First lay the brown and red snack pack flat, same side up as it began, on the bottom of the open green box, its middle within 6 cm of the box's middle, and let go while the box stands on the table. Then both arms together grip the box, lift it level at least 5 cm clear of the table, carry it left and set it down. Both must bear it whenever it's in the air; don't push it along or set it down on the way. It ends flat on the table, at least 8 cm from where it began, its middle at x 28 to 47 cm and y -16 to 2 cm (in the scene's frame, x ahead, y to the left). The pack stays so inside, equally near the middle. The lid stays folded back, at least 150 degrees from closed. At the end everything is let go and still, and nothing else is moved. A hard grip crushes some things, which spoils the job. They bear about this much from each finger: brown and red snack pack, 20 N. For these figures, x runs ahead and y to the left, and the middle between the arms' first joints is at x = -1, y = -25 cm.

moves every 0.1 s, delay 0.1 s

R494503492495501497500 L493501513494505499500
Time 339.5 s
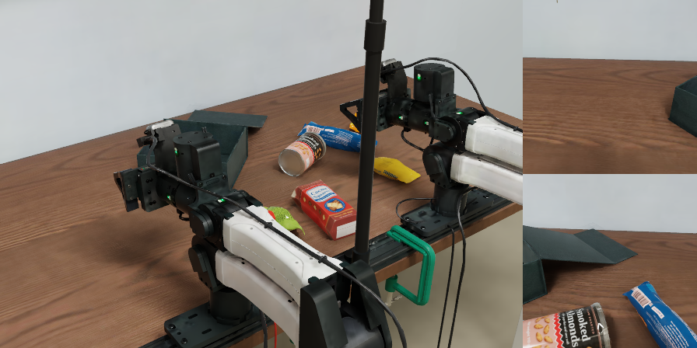C529 R550630561437513577577499563091 L449630489437513577577502563091

R488507483489503493500 L485503526488509497500
R493499488492505496500 L489507523488509496500
R500486495494512498500 L492496527490513498500
R500486494492515497500 L488485533491515501500
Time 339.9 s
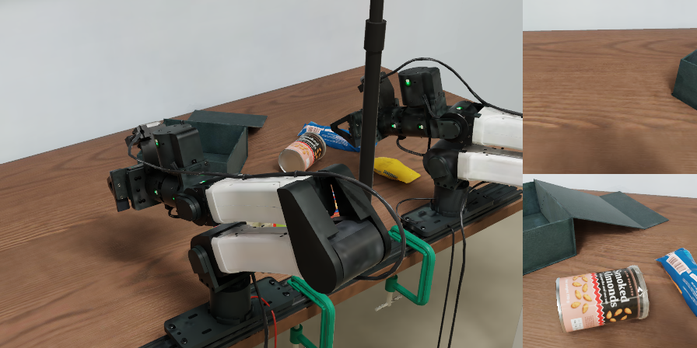C529 R544637553434528570573499569091 L445636494442527577580504559091

R499486495494512499500 L489483528493512502500
R499485497493515500500 L489487530492514501500
R497487494491515499500 L486486534491515501500
R495486495493512501500 L487484528494512502500
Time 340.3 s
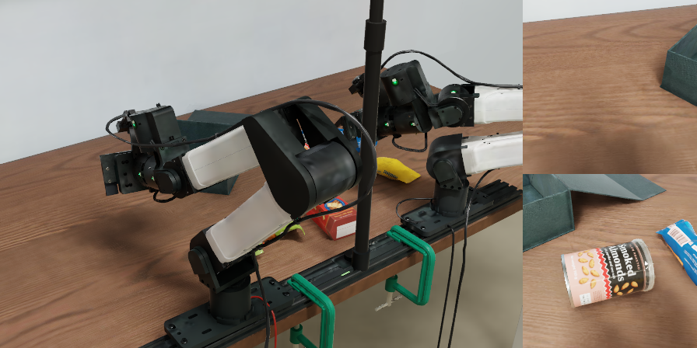C529 R542639548442543569576496565091 L441636503453539579587508548091

R493485494492513504500 L487488529492513501500
R490487489490512502500 L484488532490514501500
R489486492492510504500 L484486528494511502500
R487487490491511505500 L483486529494512503500
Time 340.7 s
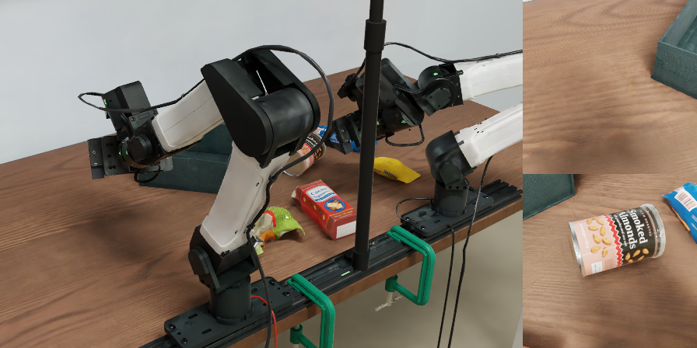C529 R540641543452556567579495561091 L436638512464553577593509536091

R486490485489511502500 L482489532491514500500
R486489488492509503500 L484488528494511501500
R485491487491509505500 L483486530494513502500
R485494483489509502500 L482488533491514501500
